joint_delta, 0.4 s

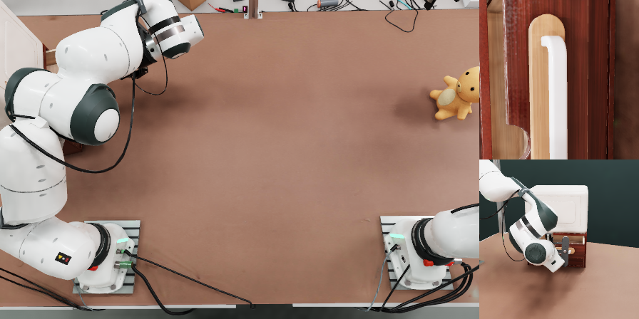R joints -24 42 0 -86 50 75 -50, 567 -13 195, -22 92 -34, 8 -33 -94, 89. Camera -33 -472 1029, 31 2 -95, 0 -100 -2

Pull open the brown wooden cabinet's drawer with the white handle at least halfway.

done
